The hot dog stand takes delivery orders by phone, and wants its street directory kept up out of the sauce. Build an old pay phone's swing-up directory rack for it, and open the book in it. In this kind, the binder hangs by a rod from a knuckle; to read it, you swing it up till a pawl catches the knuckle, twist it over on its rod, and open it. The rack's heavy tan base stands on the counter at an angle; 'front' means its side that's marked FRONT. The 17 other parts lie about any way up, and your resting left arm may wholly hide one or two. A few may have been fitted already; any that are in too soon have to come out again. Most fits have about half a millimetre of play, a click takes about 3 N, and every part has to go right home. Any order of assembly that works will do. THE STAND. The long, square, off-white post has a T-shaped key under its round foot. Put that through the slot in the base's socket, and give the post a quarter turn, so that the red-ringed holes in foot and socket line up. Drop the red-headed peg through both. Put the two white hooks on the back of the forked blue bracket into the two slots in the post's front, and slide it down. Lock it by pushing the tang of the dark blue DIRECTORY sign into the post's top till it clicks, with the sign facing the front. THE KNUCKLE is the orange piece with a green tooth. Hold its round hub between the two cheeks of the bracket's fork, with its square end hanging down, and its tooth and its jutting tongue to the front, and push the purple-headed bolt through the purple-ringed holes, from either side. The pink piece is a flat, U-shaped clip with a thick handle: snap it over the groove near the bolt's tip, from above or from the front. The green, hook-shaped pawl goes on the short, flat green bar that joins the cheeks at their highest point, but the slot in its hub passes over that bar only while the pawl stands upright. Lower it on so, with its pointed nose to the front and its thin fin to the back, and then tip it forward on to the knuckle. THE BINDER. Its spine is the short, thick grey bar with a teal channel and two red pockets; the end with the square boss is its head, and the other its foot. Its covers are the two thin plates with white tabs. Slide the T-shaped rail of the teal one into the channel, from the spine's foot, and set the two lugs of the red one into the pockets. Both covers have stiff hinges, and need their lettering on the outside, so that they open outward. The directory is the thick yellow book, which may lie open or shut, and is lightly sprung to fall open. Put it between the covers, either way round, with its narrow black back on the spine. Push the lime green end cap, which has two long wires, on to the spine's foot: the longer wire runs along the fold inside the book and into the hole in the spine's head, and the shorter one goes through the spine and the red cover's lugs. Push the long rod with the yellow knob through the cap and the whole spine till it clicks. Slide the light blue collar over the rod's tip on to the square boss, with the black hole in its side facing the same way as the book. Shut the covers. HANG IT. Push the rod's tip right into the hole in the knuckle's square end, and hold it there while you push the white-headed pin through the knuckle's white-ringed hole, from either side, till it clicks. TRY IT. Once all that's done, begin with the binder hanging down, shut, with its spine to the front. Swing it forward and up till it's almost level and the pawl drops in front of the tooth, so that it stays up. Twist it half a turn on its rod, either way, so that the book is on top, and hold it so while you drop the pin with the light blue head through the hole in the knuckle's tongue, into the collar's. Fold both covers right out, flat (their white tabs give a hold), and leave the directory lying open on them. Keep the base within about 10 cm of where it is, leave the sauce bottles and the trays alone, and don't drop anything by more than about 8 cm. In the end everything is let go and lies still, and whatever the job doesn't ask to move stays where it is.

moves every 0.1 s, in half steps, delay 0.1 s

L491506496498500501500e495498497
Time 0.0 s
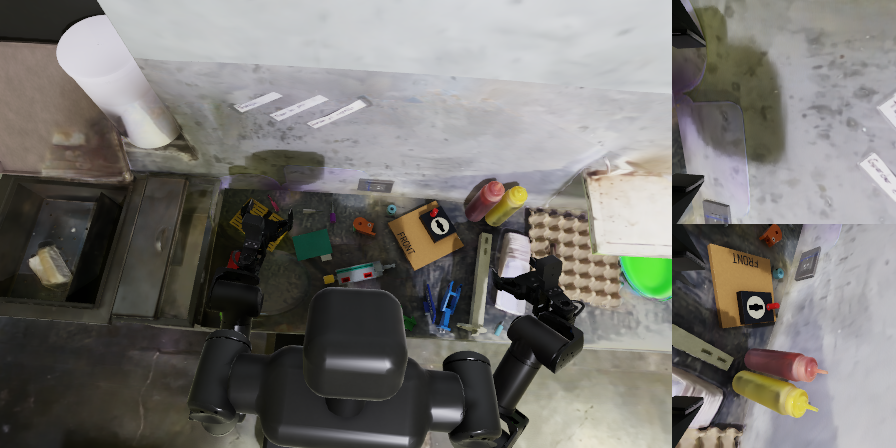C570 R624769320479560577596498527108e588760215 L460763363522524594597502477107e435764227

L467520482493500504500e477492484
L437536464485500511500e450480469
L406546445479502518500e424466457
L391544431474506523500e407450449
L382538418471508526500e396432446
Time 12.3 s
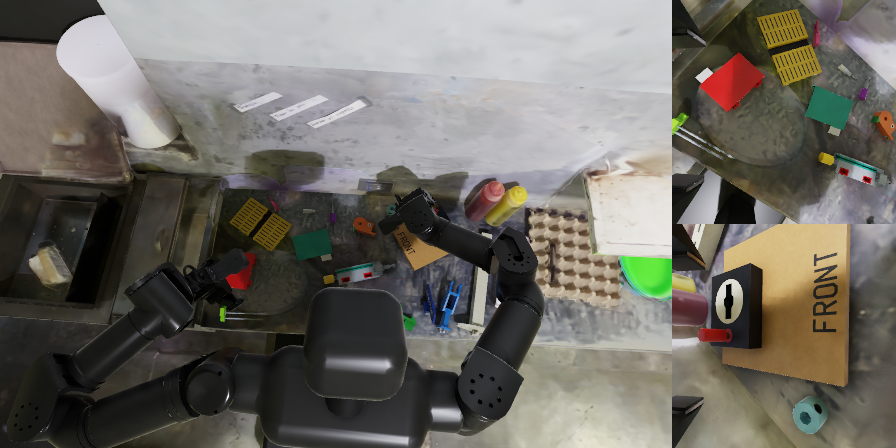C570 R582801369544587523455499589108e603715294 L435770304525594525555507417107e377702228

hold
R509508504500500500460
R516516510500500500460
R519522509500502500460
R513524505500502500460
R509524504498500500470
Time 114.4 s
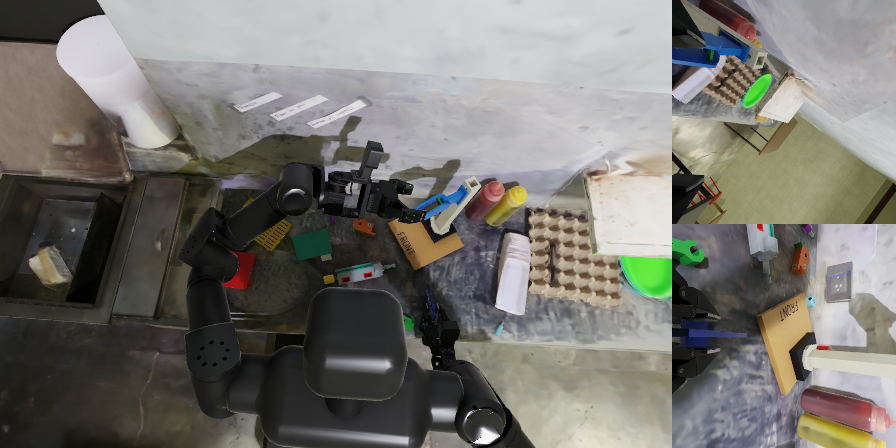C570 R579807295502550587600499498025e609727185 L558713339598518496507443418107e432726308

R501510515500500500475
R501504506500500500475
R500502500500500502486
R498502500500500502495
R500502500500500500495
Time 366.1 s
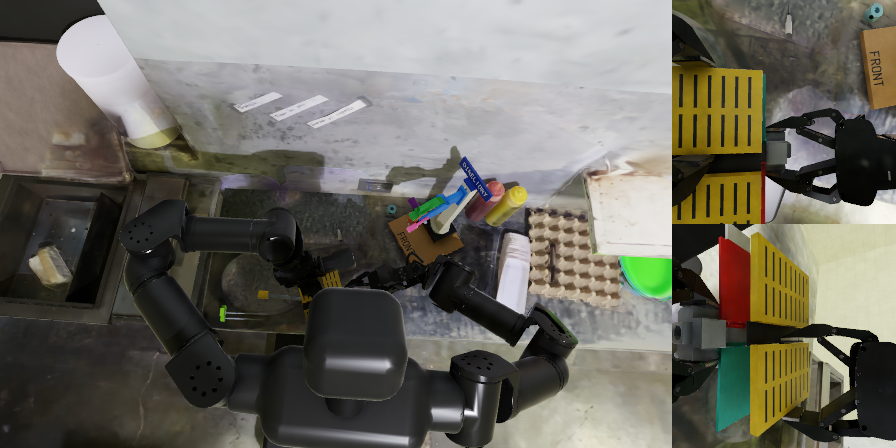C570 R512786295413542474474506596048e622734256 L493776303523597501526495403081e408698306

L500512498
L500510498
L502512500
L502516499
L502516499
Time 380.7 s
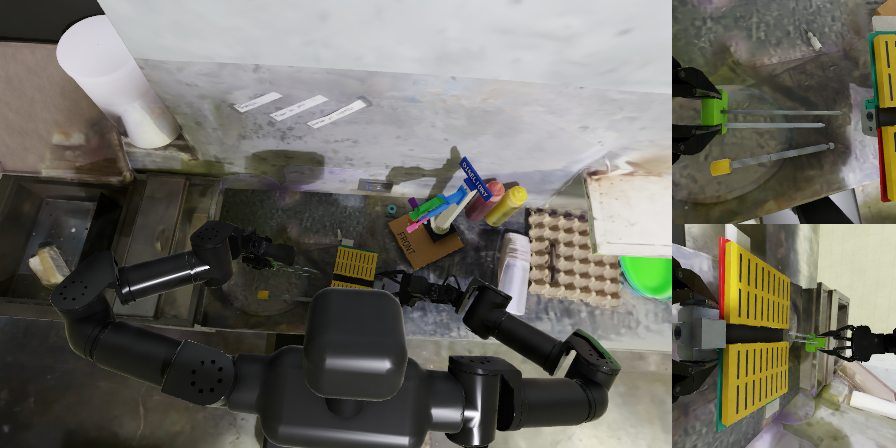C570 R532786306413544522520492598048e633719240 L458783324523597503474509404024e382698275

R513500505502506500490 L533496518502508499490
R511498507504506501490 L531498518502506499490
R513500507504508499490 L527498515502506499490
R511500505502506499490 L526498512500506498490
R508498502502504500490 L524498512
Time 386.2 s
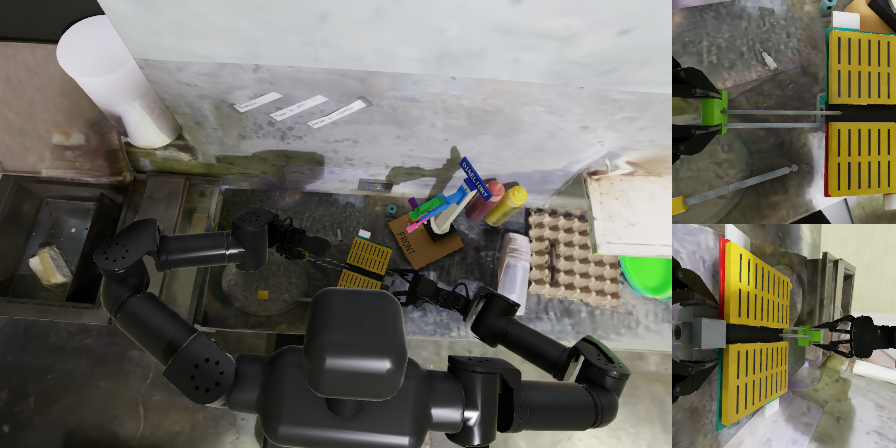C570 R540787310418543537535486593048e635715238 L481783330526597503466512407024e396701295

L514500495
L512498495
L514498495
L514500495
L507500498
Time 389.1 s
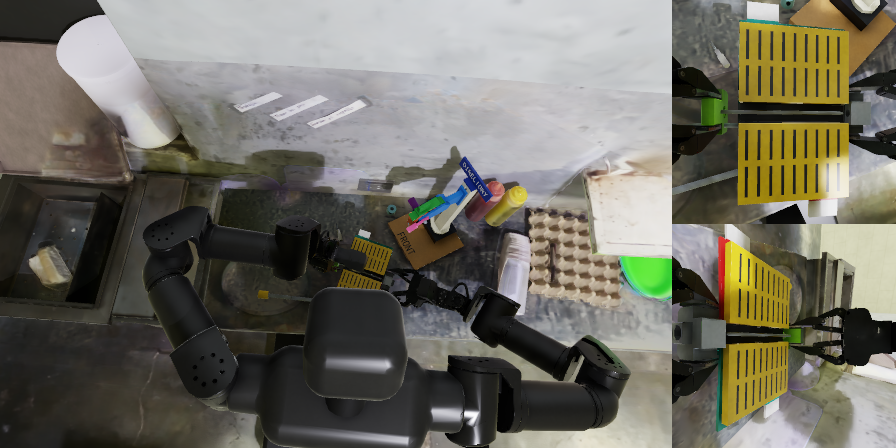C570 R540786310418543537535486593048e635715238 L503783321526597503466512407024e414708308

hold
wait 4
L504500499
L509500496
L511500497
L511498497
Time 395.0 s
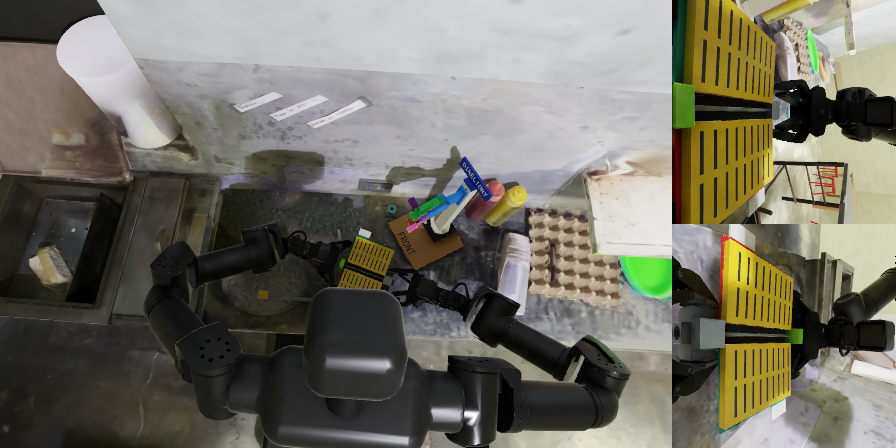C570 R539786310418543537535486593048e635715238 L522788315589536471465513407107e408731292

hold
hold
hold
hold
L490512508501514502500
L478524513502530507500
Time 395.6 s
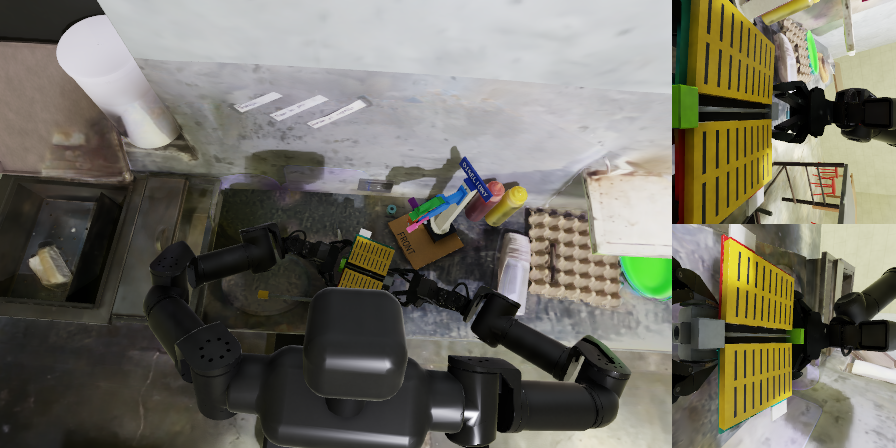C570 R540786310418543537535486593048e635715238 L521788315588536470463513408107e408731293

L488522518502528509500
R496494501 L495512513502522507500
R496494501 L494510507501520504500
R496494499 L495510505501520506500
R498496500 L499512504501520506500
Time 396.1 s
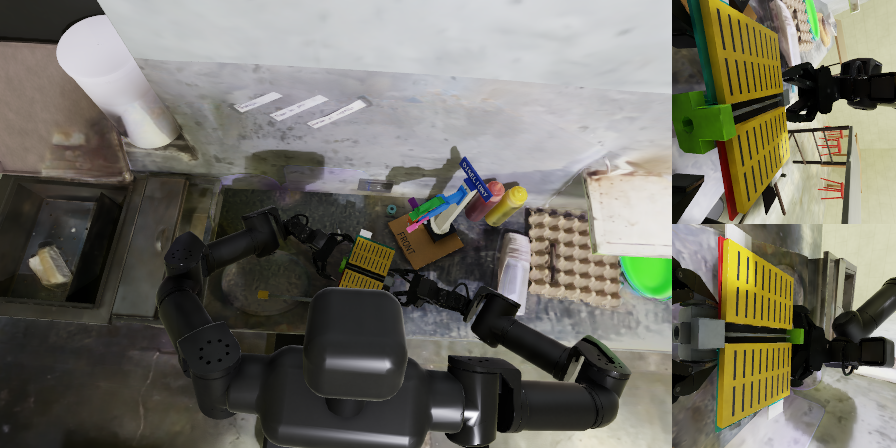C570 R540787310418544537535487593048e635715238 L516790318578540452443512419107e416731298

R498496500 L503508505502520507500
L501510502502520507500
L501508502501520506500
L504496499499512504500
L508480500
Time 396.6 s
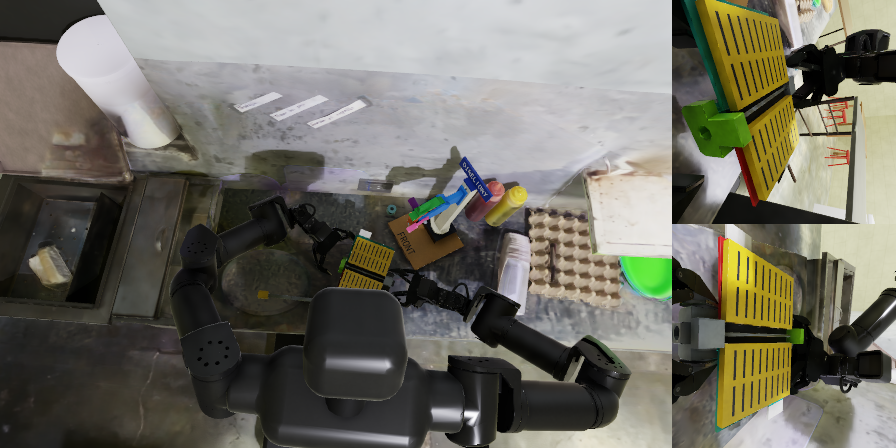C570 R540786310418543537535486593048e635715238 L515790320567544440430511429107e423731302

L508472500
L503472505
L500484502
R500504500
L498504500
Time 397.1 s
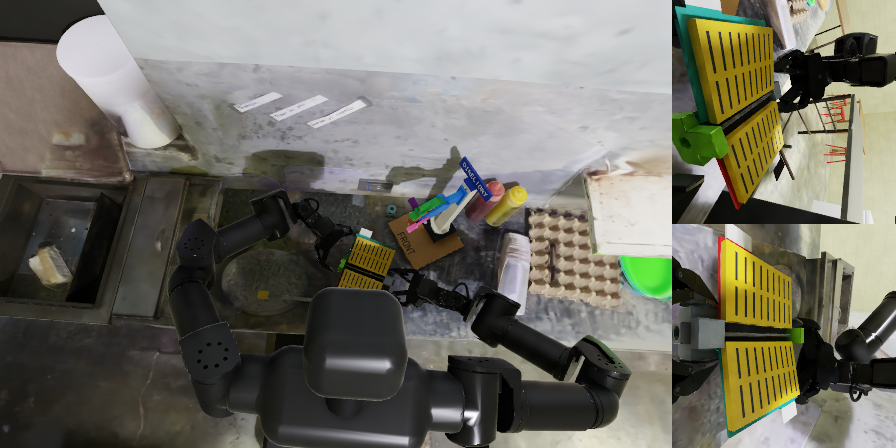C570 R540786310418543537535486593048e635715238 L517784321566544439429511431107e422728304

L498506500
L498506500
L498504500
L498504500
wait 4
L505486497501500502500
L507470498503500505500
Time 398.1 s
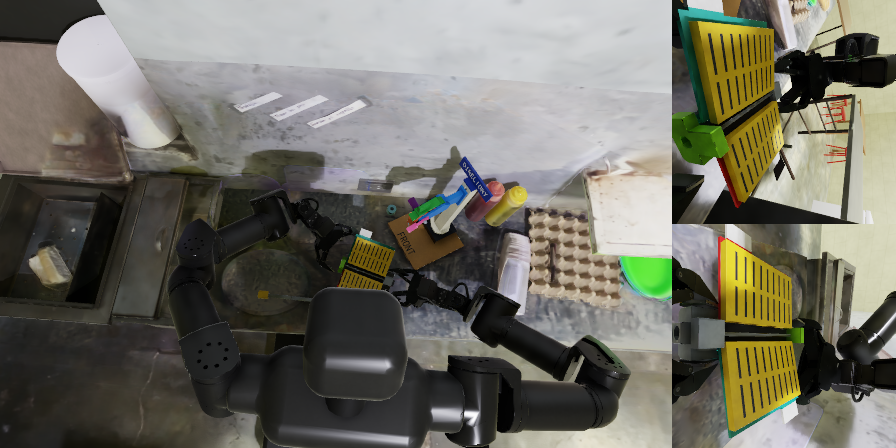C570 R540787310418543537535486593048e635715238 L517784321566545439429510430107e422728304

L504452491
L502444482
L498448473
L495454468
L492462463
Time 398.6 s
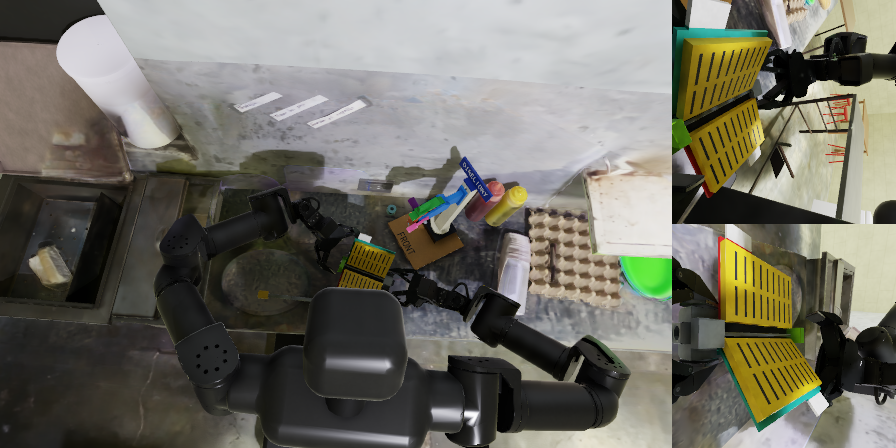C570 R540786310418543537535486593048e635715238 L517774316565547440429509430107e415722303

L489470458
L486486482501490496500
L483500510501478496500
L476520521499470496500
L477530519499466494500
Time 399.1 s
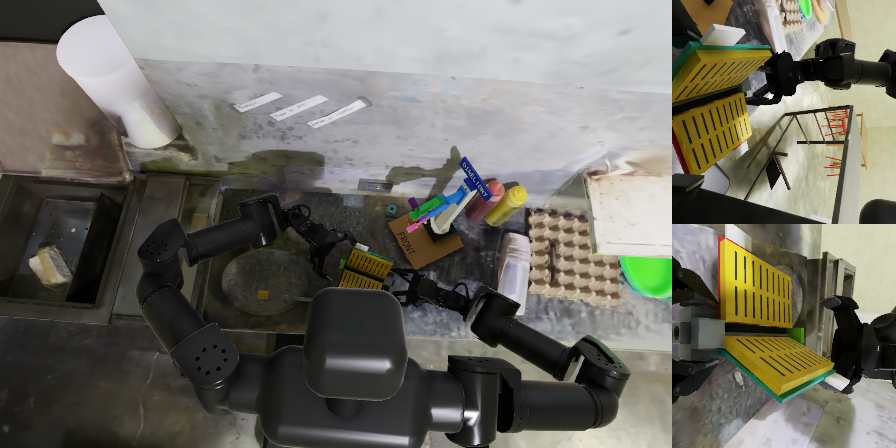C570 R540787310418543537535486593048e635715238 L514770313572545448437512423107e406719299

L478542513499466496500
L482548506499466496500
L487552501499466496500
L491556496499466496500
L499554498499466496500
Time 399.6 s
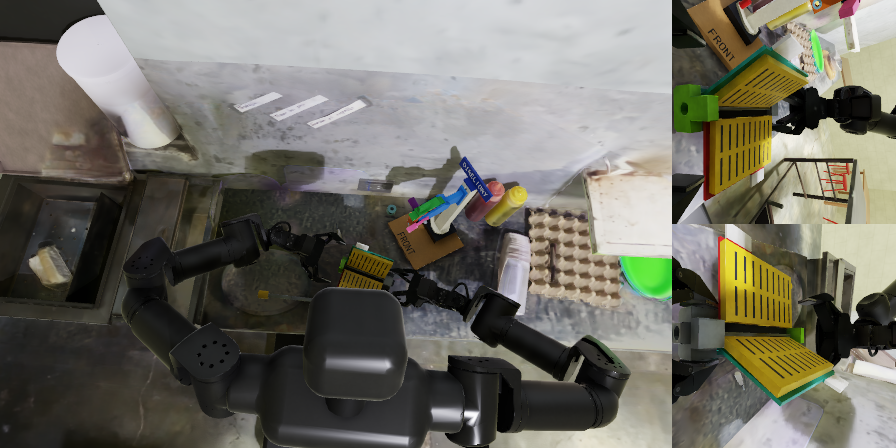C570 R540787310418543537535486593048e635715238 L510781318587541474466515407107e398722290

L502556500499466496500
L511546498499468494500
L516538494499468496500
L521526491499470496500
L524518487499470494500
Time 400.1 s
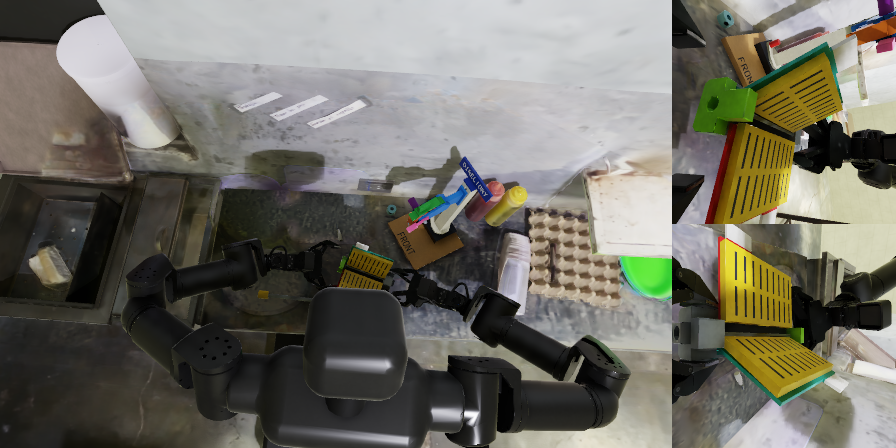C570 R540787310418543537535486593048e635715238 L512792319593537504498517401107e397727283

L515486479499484496500
L510456465
L498440475
L495440476
L503436486
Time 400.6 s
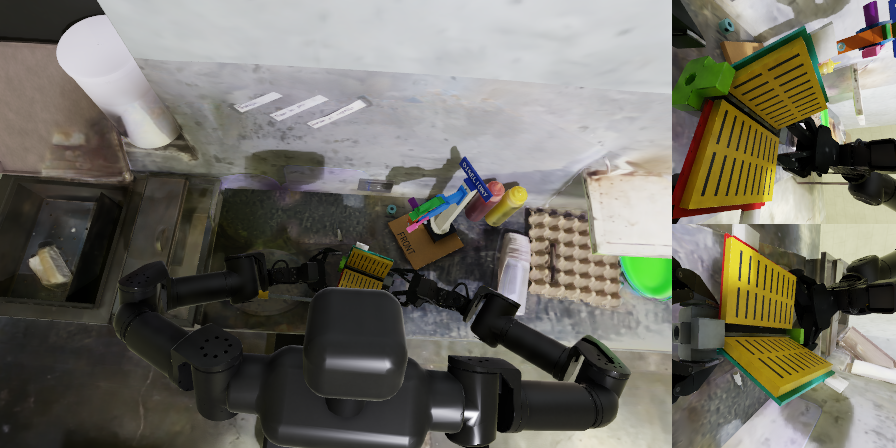C570 R539786310418543537535486593048e635715238 L514786314592536513508516402107e393725280

L509434496
L512436511
L512442519
L514450528
L517454533
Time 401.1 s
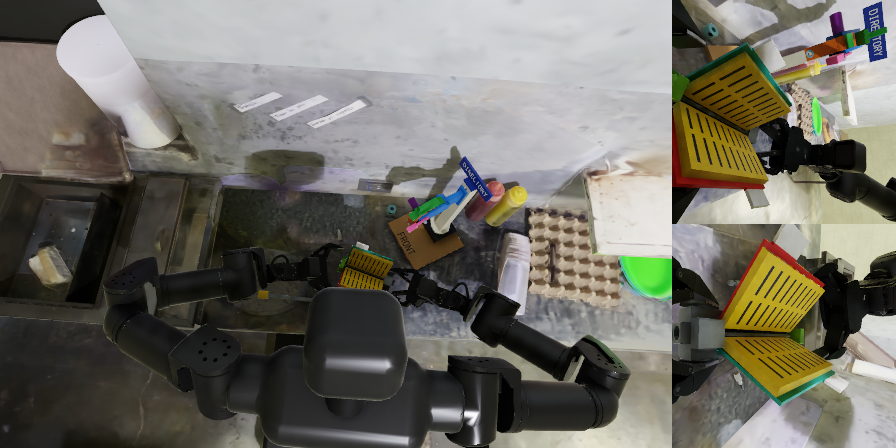C570 R540786310418543537535486593048e635715238 L516773314593536512507515401107e390719280

L513470524
L510482509
L508492500
L508492500
L508492500
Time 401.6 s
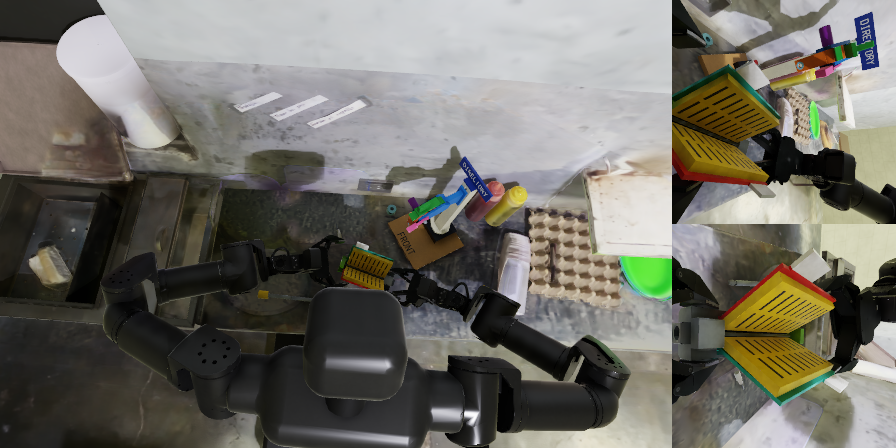C570 R540786310418543538535486593048e635715238 L517769318592536513508516402107e390718281

L508492500
L506494499
L504496499
L504498499
hold
hold
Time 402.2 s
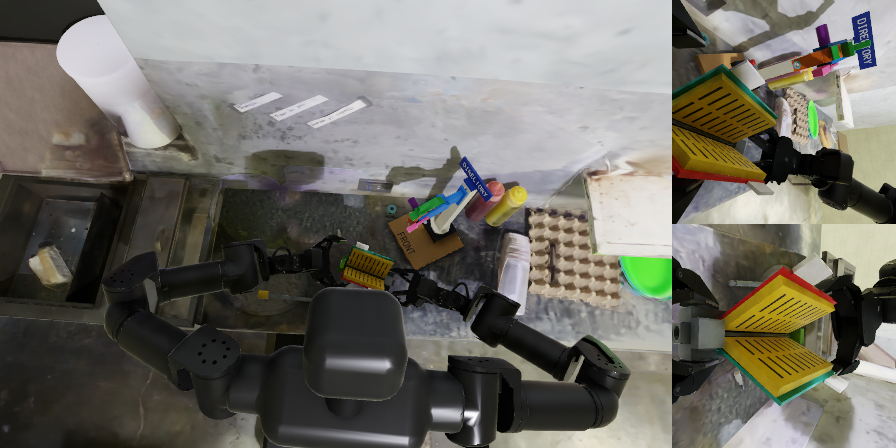C570 R540786310418543537535486593048e635715238 L518768318593535513508516402107e391718282

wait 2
L502506499500508502500
L507512496500516502500
L507516498500518502500
L505520497499518504500
L505518495499520506500
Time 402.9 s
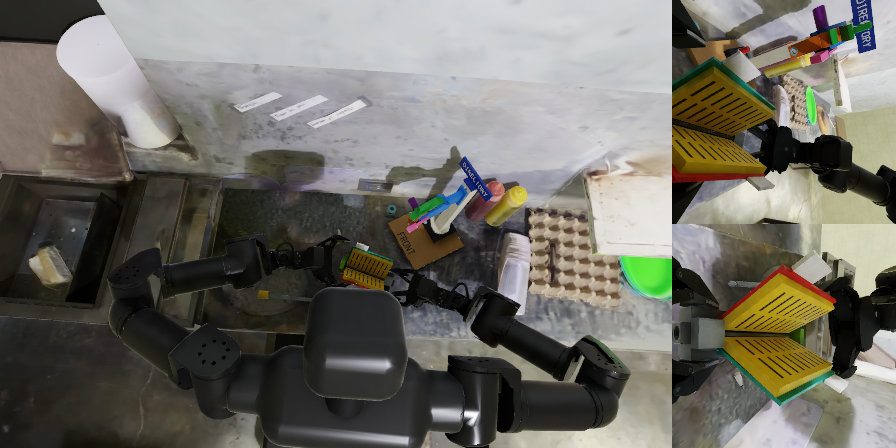C570 R540787310418543537535486593048e635715238 L520769317593536502496516401107e393719285

L505514495499520504500
L505512495499518504500
L505514495499518504500
L506510493499520504500
L506510493499520504500
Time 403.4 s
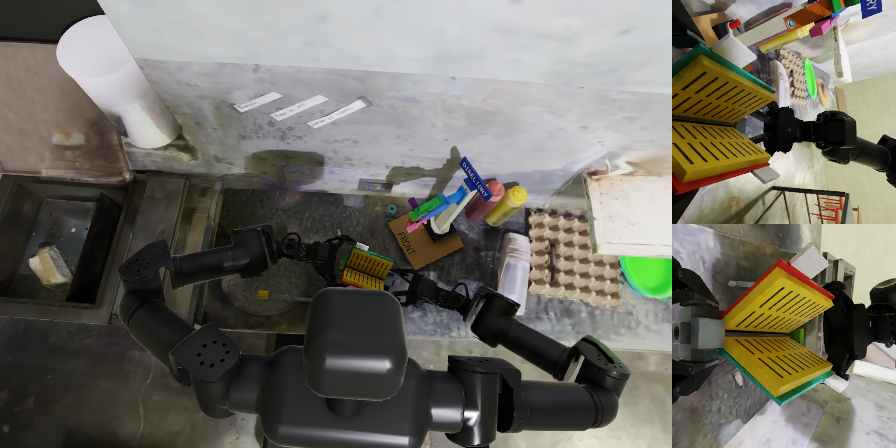C570 R540787310418543537535486593048e635715238 L522771315591538485478515404107e398720289

L505508495501520504500
L505508495499518504500
L502506499499510504460
L500506500500502502460
L498508500500500502460
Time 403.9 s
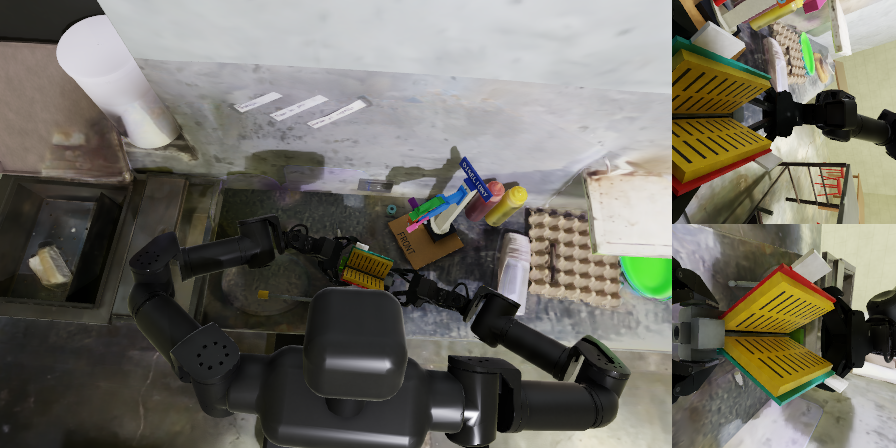C570 R540787310418543537535486593048e635715238 L523771314588540473465515408092e402721293

R497498497 L499506498500500502460
R497498497 L497506495498500501460
R497498497 L498506493498502500460
L499504496500502500460
L498504500500500502462
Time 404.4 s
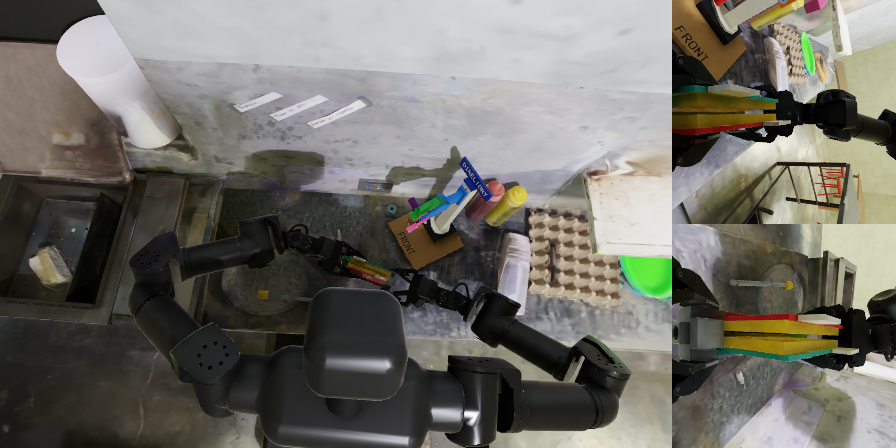C570 R540787310418543538535486593048e635715238 L523772314588540472464515408039e402721294

L500504500500500502462
L500502500500500500462
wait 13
L500502500500500500518
L500502500500500500518
L500502500500500500516
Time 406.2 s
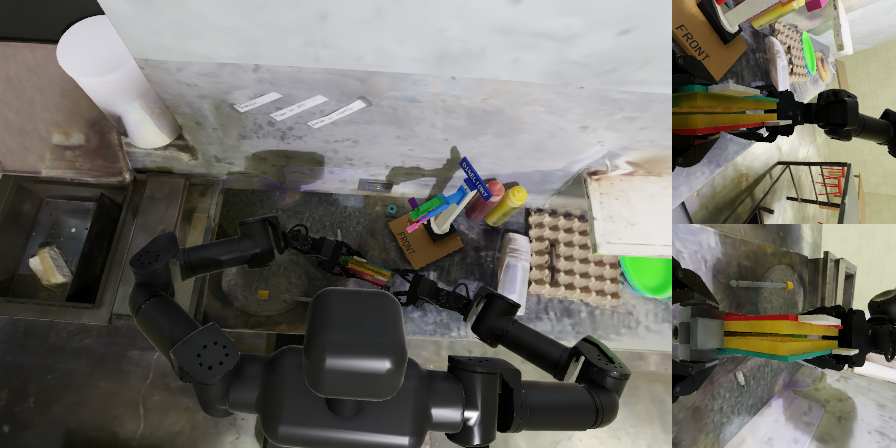C570 R540786310418543537535486593048e635715238 L523772313587540472464514408045e402721294

R507506504 L500500502500500500505
R507506504
R505506503
R503502503
R503502503
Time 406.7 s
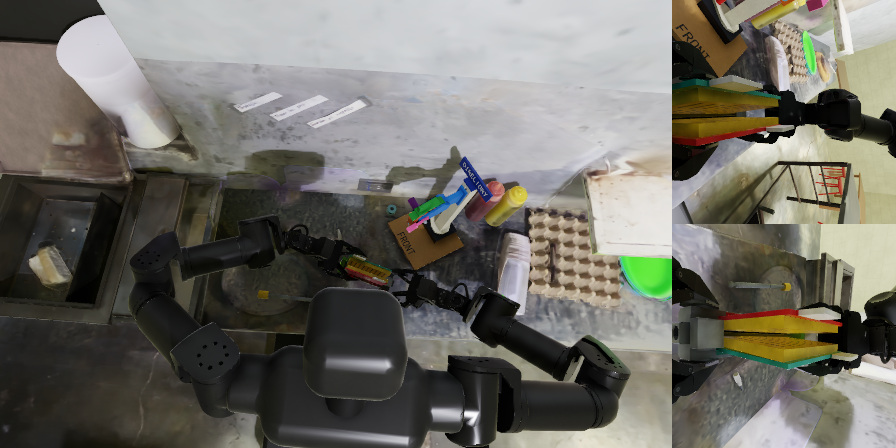C570 R539786310418543537535486593048e635715238 L523772314587540472464514408055e402721294

hold
hold
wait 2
L473488508e484488490
L426468523e456468471
L409464536e447460463
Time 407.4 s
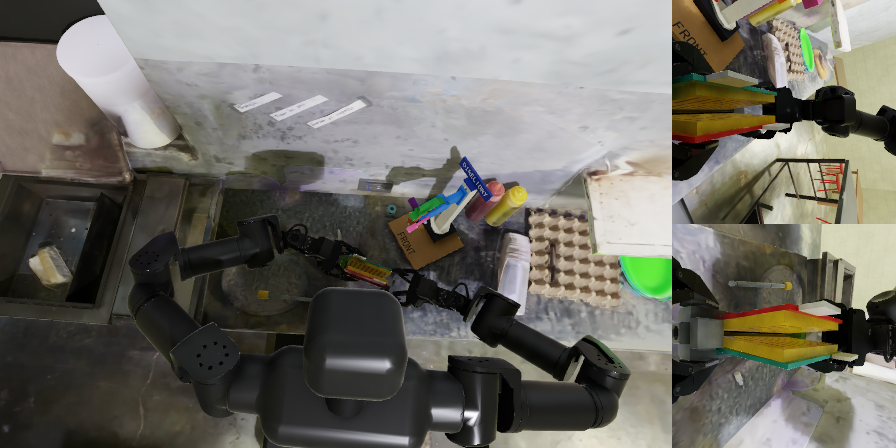C570 R540787310418543537535486593048e635715238 L520770313587539470462514408055e401720293

L446480526501494502500e469476476
L482494506
L491500502
L490502506
L491502504
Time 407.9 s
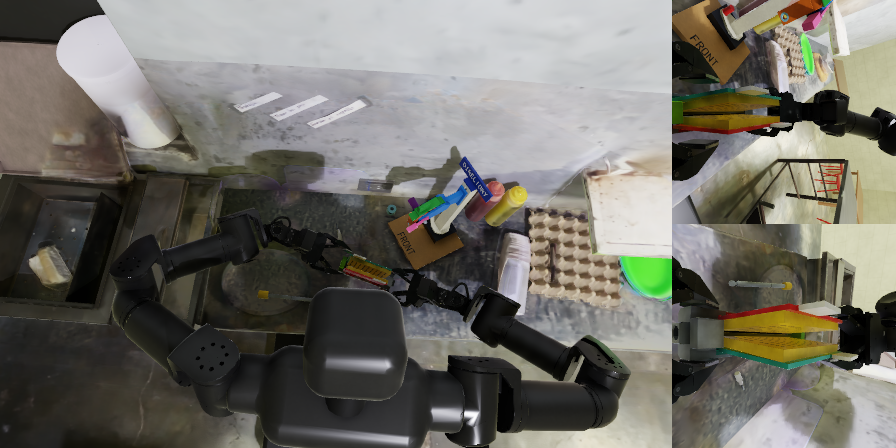C570 R540787310418543537535486593048e635715238 L512766317587540472463514408055e395716289

L491502504
L495502503
hold
hold
L486512497501498506500e493496494
L457542490501496523500e480486481
